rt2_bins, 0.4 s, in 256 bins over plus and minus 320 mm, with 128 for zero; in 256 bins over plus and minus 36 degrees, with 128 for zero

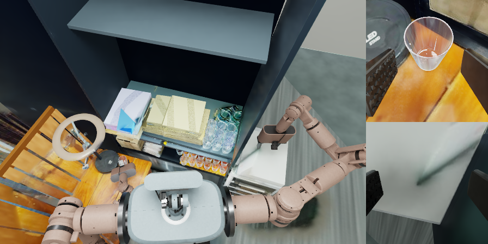R 346 -493 393, -1 2 -100, 6 100 2, 82. L 423 350 71, 68 21 -70, 29 -96 0, 64. Camera -127 -18 1483, 51 -3 -86, -6 -100 0

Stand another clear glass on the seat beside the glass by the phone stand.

0 128 128 128 128 128 128 1 122 129 134 128 128 107 56
